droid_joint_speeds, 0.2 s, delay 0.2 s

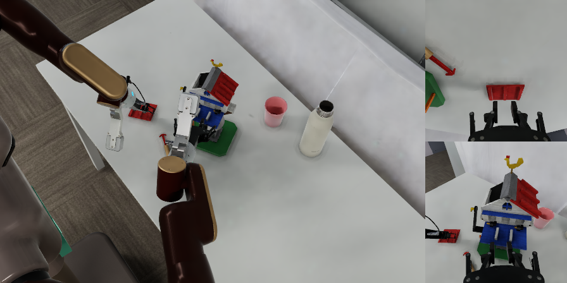R joints 68 47 -75 -116 88 29 -28, 491 -5 224, 66 58 -48, 66 -75 0, 22. L joints -108 37 133 -105 12 23 -60, 441 229 52, 33 24 -91, -60 80 0, 24. Camera 154 -519 1218, 30 39 -87, 80 -60 0

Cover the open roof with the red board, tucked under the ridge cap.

[0.00, 0.00, 0.00, 0.00, 0.00, 0.00, 0.00, 0.65, 0.00, 0.00, 0.00, -0.01, 0.00, 0.02, 0.00, 0.64]
